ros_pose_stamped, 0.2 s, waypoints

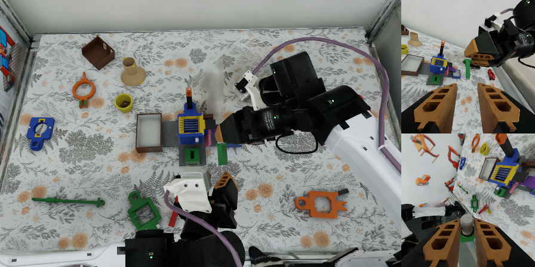R 268 -46 256, 0 81 -59, 32 -55 -77, 18. L 181 -29 252, 91 -29 -31, -13 -89 44, 30. Camera 5 -2 845, 42 0 -91, -1 -100 -1
right_pose: {position: {x: 0.2679, y: -0.0465, z: 0.2561}, orientation: {x: -0.879, y: -0.144, z: -0.073, w: 0.449}}
right_gripper: {position: 0.0183}
left_pose: {position: {x: 0.1810, y: -0.0290, z: 0.2516}, orientation: {x: 0.807, y: 0.072, z: 0.541, w: 0.226}}
left_gripper: {position: 0.0303}

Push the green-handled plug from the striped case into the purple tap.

right_gripper: {position: 0.0059}
left_pose: {position: {x: 0.1922, y: -0.0372, z: 0.2446}, orientation: {x: 0.811, y: 0.065, z: 0.539, w: 0.221}}
left_gripper: {position: 0.0311}
